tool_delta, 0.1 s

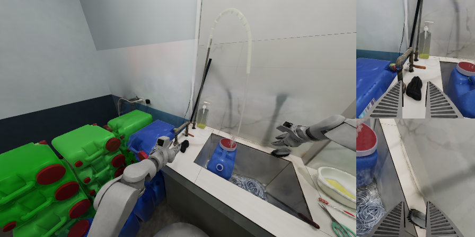R 666 472 511, 18 77 61, 72 -53 45, 45. L -16 450 462, 36 37 85, 92 0 -39, 50. Base. Camera 637, 0 50 87, 100 0 0

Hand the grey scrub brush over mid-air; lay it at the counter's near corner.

R455524510504490481501 L500500500500500500501 B500500500
